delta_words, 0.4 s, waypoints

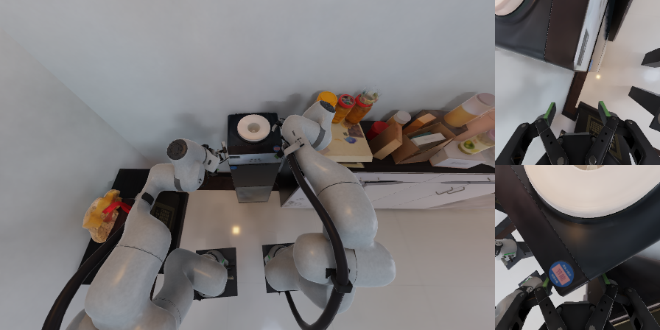R 170 748 465, -35 94 2, 51 17 84, 86. L -174 746 403, 14 92 37, 33 31 -89, 86. Camera 1662, 0 89 46, 100 0 0

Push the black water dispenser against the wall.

R left 16 down 8 away 16 tipaway 2 cw 2 tipleft 3 close 1 L right 50 down 25 away 5 ccw 7
